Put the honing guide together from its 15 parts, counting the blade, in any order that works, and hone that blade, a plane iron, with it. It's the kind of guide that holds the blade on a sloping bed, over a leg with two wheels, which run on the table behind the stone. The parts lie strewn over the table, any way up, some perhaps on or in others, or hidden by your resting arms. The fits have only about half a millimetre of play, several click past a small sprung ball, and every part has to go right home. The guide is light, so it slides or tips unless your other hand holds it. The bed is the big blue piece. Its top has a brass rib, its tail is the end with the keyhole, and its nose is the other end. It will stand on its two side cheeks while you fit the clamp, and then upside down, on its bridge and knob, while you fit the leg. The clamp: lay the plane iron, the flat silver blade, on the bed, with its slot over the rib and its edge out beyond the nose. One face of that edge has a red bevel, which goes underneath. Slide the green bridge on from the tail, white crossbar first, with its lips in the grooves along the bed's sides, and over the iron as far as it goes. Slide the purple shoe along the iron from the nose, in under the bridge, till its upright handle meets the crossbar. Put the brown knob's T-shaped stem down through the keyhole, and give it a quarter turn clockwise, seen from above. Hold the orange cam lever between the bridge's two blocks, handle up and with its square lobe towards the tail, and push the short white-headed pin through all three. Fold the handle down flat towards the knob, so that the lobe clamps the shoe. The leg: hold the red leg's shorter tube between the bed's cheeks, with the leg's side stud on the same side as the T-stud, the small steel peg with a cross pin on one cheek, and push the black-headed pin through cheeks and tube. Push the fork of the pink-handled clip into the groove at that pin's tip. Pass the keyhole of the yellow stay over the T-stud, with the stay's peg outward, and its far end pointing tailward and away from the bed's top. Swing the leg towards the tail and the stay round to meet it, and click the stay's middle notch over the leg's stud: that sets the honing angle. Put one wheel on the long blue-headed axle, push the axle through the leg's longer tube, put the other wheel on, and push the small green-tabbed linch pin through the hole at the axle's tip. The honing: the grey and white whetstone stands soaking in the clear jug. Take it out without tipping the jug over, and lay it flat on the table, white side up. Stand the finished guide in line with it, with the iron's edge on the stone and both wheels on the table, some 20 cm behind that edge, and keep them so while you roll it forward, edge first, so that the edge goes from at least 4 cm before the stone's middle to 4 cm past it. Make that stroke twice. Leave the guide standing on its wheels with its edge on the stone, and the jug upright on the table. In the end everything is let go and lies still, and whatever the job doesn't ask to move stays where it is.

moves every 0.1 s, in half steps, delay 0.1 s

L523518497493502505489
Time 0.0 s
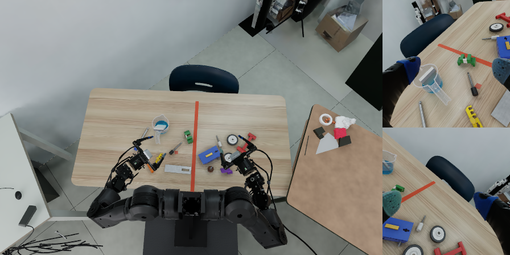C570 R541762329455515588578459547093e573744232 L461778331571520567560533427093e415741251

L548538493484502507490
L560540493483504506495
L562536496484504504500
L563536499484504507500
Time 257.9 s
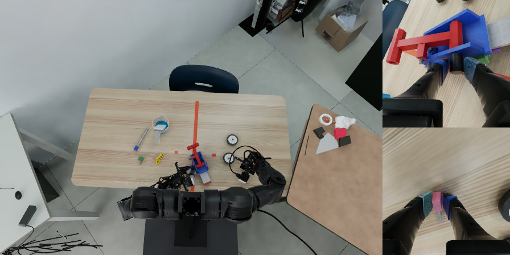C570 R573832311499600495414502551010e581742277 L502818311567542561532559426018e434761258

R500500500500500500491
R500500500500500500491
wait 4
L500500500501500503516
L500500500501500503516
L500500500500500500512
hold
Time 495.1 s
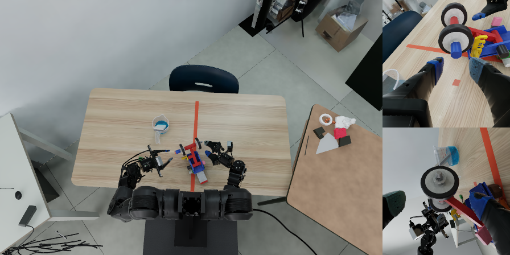C570 R515801335424525559509595471082e536768258 L473798324585526546536535414032e428756255

hold
L481510493491486499495
L460522489484474500495
L450530483478470501500
L451532481477470500500e487482470
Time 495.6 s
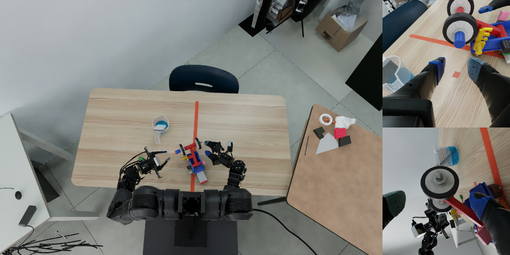C570 R515801335424525559509595471082e536768258 L468801324579530554546529416028e427755252

L453528482479468500500e485480473
L450532478477470503500
L448532477477470503500
L446530481478470501500
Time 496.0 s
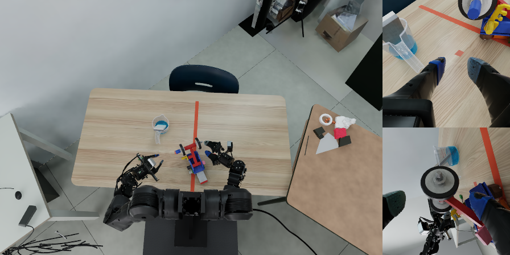C570 R515801335424525559509595471082e536768258 L458806321565540565564518425028e426753247

L449530480479470500500
L452530479479468500500
L452532479478468501500e496488484
L452532479478468501500e494488487
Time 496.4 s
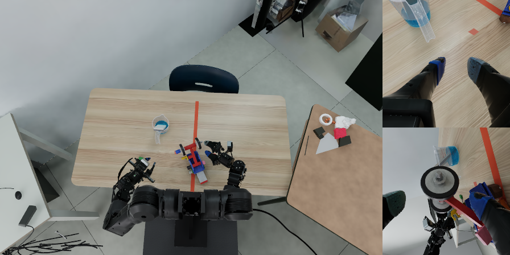C570 R515801335424525559509595471082e536768258 L447812319549550572579510440028e426751242

L453530478478472501500
L451528481480470502500
L469518489490480501500
L476516489491484499500
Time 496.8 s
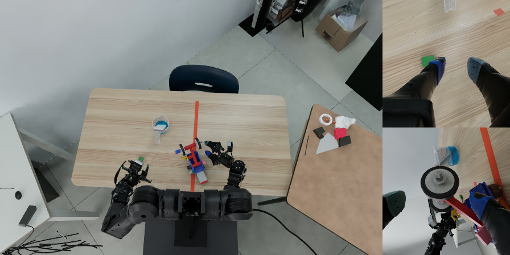C570 R515801335424525559509595471082e536768258 L438817316533560573589504455028e426750240

L470518488487480499500
L466520487487478499500
L483512490494488499500
L486512492496490500500
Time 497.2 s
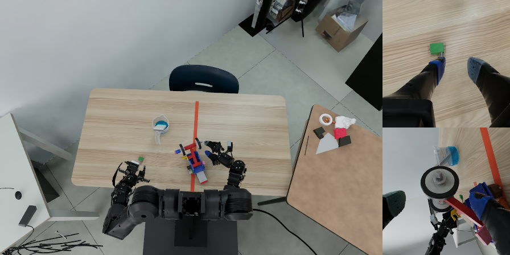C570 R515801335424525559509595471082e536768258 L433820315526565572594501465028e427750239

L483512493493488500500
L483510493493488500500
L487508495496490500500
L487508495496490500500
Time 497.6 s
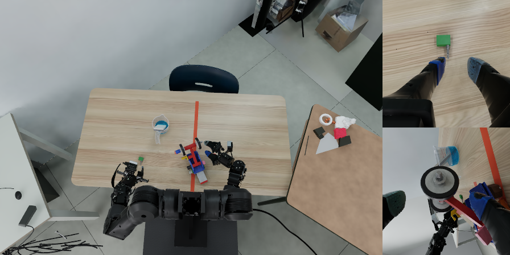C570 R515801335424525559509595471082e536768258 L430822314520568571596501471028e428751239

L487510495494490499500
L487508495494490499500
L490506497497494501500
hold
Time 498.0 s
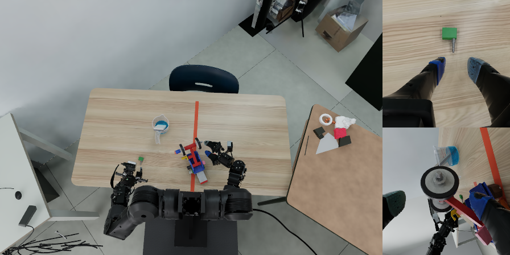C570 R515801335424525559509595471082e536768258 L427823313517571569597500476028e428751239

hold
hold
hold
hold
hold
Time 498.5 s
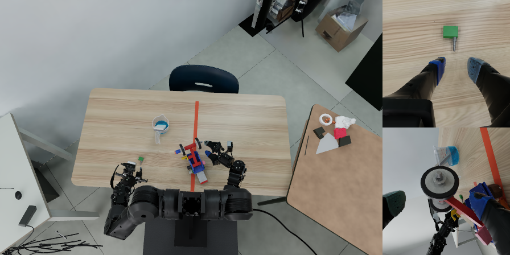C570 R515801335424525559509595471082e536768258 L427824312516571569597500477028e428751239

L501504505
L502508508
L505508512
L508510514
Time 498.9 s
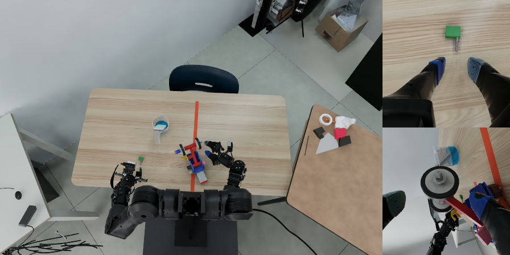C570 R515801335424525559509595471082e536768258 L426825313515571569598500478028e429752240

L508510514501502498500
L507508516
L507508516
L510508515
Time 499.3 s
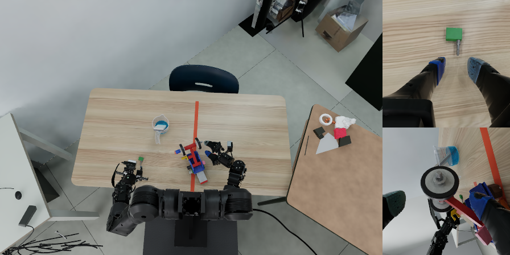C570 R515801335424525559509595471082e536768258 L427827315515571569598501478028e429754242

L511510513501504498500
L508510514
L508508514
L510508515
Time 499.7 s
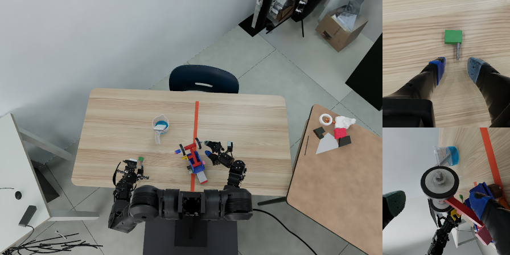C570 R515801335424525559509595471082e536768258 L427829317515571569597501477028e430756245

L510508515
L510510515501504498500
L510508515
L509506512
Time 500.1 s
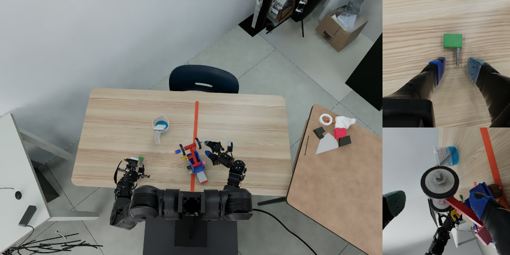C570 R515801335424525559509595471082e536768258 L428831319516571569597501477028e431757247

L507502508
L507500504
L506500501
L504500500
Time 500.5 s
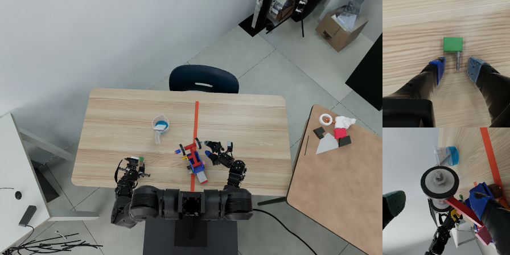C570 R515801335424525559509595471082e536768258 L428831320516571569597501477028e431758249

L504500500
hold
hold
L502500501500502500473
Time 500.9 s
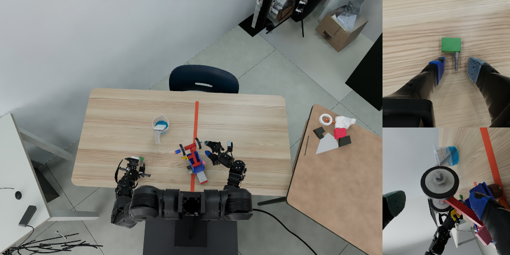C570 R515801335424525559509595471082e536768258 L429831320517571569597500476028e431758249

L500500500500500500473
L500500500500500500487
hold
hold
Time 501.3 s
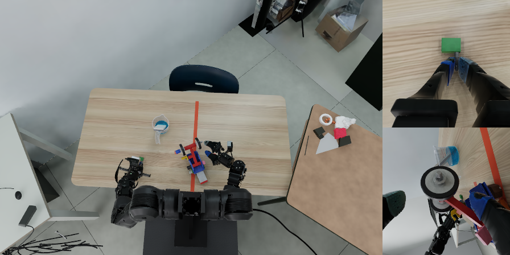C570 R515801335424525559509595471082e536768258 L429831320517571569597500475004e431757248

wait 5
L513466498503508499497
L525432496505514499497
L539432492513526498497
L548454481512532500497
L554466478512534500497
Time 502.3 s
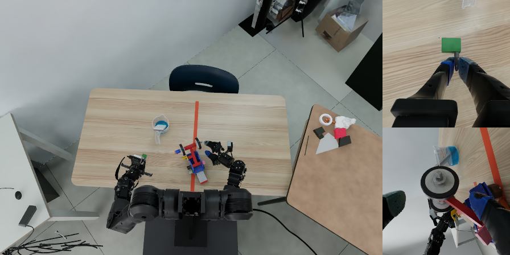C570 R515801335424525559509595471082e536768258 L436820321527565571593500464004e428754244

L561462482513536498497
L558462483512536500497
L559460486513536498497
L559462486513536498497e473474507
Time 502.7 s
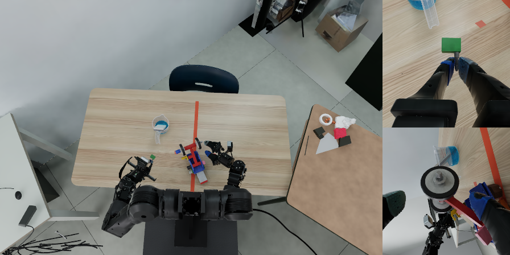C570 R515801335424525559509595471082e536768258 L448813319545558568582504443004e425750242

L557462485514536499497e470474513
L555460485516538500497
L555460488516536500497
L557460489514536499497
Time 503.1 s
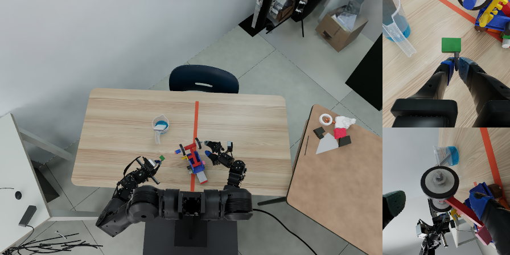C570 R515801335424525559509595471082e536768258 L460805316562550560566509425004e421747244

L561458491515536497497
L557456493517536498497
L560456493517536498497e481488533
L559456494517534498497e481488537
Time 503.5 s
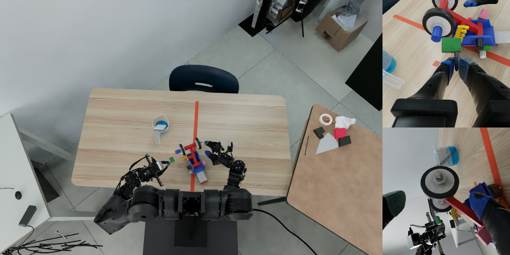C570 R515801335424525559509595471082e536768258 L473798313577543547545516412004e419746247

L556454495519536499497
L555454497519536499497
L558454496518536497497
L559454497518534497497
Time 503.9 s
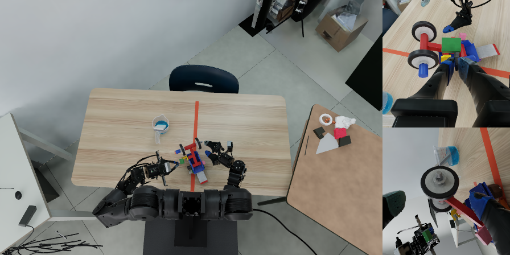C570 R515801335424525559509595471082e536768258 L484790310587538531523525406004e417745253

L561452498518534497497e496502551
L562450496519534495497e497502558
L556452500523534497497
L532468509516520500497
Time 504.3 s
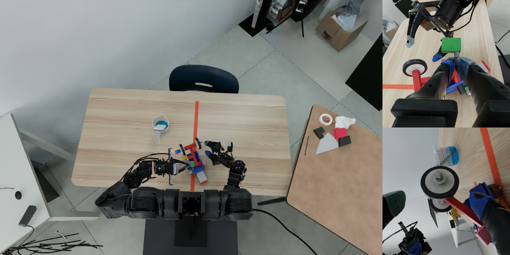C570 R515801335424525559509595471082e536768258 L496782307593534512500534406004e418747261

L517482507506508497497
L505492503
L503498499
hold
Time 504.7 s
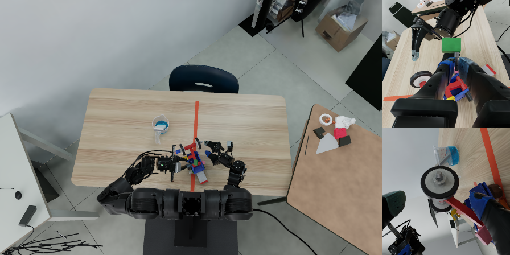C570 R515801335424525559509595471082e536768258 L499779308594533508495539408004e419748264

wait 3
R500500500499498497500e502500501
R503504506501498491500e505500503
R508508514503500483500e509500505
R514510524505500475500e513500510
R519512532506500469500e515500513
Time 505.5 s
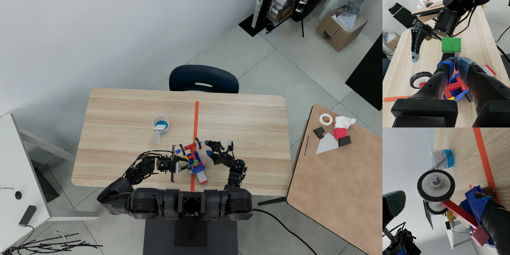C570 R517802336426531560517594472082e537768258 L499779308594532508495539408004e419748264

R528510539509502461500e520500518
R535506548513502454500e524498518
R542500556518502448500e526498522
R551490564522502441500e530496524
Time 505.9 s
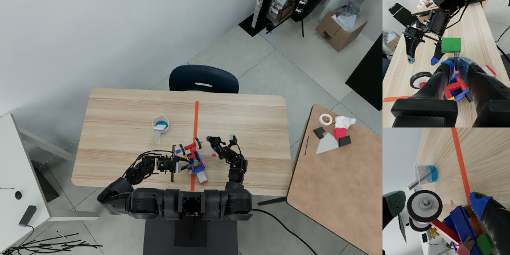C570 R523805344439547563543587477082e541768261 L499779308594532508495539408004e419748264

R557476570529504438500e532494525
R562458577536504433500e535492527
R561440579543502430500e537490528
R556416583551500428500e538486531
